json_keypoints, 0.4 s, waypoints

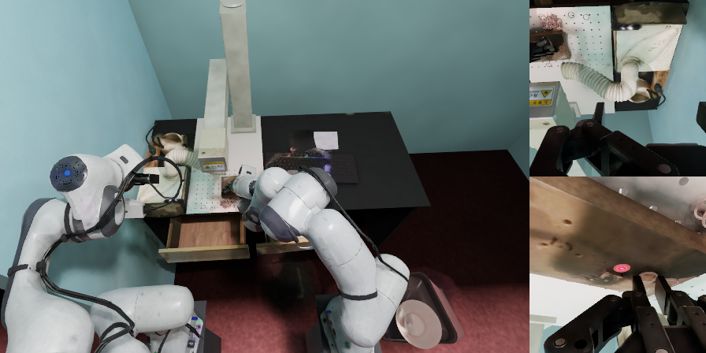R 578 122 36, 56 37 -74, -55 84 0, 17. L 354 360 425, 52 3 -85, 1 100 4, 88. Camera -139 -8 1150, 56 -2 -83, -4 -100 0
{"right": {"points": [510.7, 77.9, 125.2, 588.2, 106.5, 36.3, 567.8, 137.7, 36.3]}, "left": {"points": [292.0, 356.6, 527.3, 355.0, 413.9, 426.8, 353.6, 305.5, 422.7]}}

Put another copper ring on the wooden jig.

{"right": {"points": [510.2, 78.2, 125.0, 593.1, 99.0, 36.4, 563.4, 144.9, 36.3]}, "left": {"points": [292.0, 356.5, 527.3, 355.0, 413.8, 426.9, 353.6, 305.5, 422.7]}}
